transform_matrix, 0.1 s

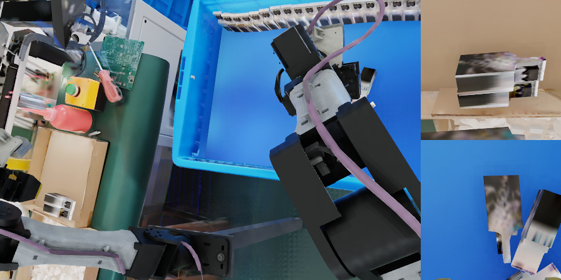R 357 -54 139, 35 3 -94, 4 -100 -2, 43. L 114 591 316, -19 7 -98, -20 -98 -3, 81. Camera 147 -192 882, 11 48 -87, 6 -88 -47
right matrix: 0.937 0.044 0.346 0.357 0.034 -0.999 0.033 -0.054 0.347 -0.019 -0.938 0.139; gripper: 0.043
left matrix: 0.962 -0.199 -0.186 0.114 -0.189 -0.979 0.070 0.591 -0.196 -0.033 -0.980 0.316; gripper: 0.081

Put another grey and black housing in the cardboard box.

right matrix: 0.945 0.036 0.325 0.357 0.039 -0.999 -0.001 -0.061 0.324 0.013 -0.946 0.119
left matrix: 0.953 -0.200 -0.227 0.106 -0.198 -0.980 0.032 0.591 -0.229 0.015 -0.973 0.297; gripper: 0.066
